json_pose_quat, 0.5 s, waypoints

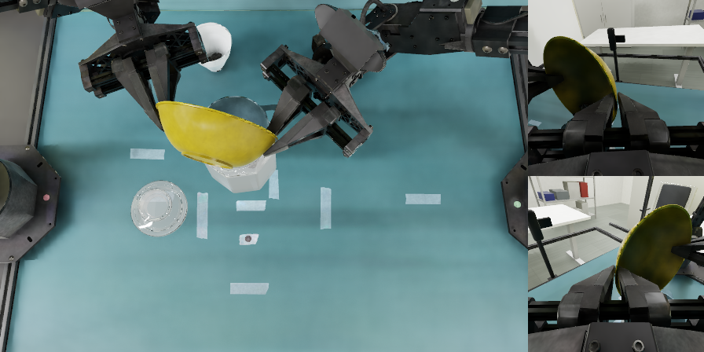R 19 6 251, -69 71 -15, 71 70 8, 3. L 53 136 255, -94 -32 -14, -31 95 -8, 2. Camera -168 -15 779, 28 5 -96, 2 -100 -4
{"right": {"position": [0.019, 0.006, 0.251], "rotation": [0.591, -0.265, -0.709, -0.280], "gripper": 0.003}, "left": {"position": [0.053, 0.136, 0.255], "rotation": [0.641, 0.091, -0.751, 0.133], "gripper": 0.002}}

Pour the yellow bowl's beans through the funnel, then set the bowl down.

{"right": {"position": [0.023, 0.004, 0.249], "rotation": [0.632, -0.274, -0.672, -0.274], "gripper": 0.000}, "left": {"position": [0.055, 0.131, 0.255], "rotation": [0.681, 0.105, -0.715, 0.119], "gripper": 0.000}}
